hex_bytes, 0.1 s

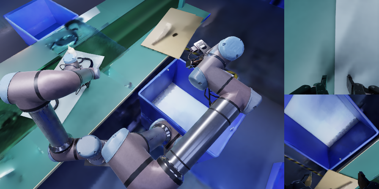R 288 630 524, 0 88 48, -100 -1 2, 88. L -465 1034 673, 0 100 0, -94 0 33, 40. Camera 1056, -1 87 49, 100 1 0

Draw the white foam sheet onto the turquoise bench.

80080080080080080000080080080080080080BFF9
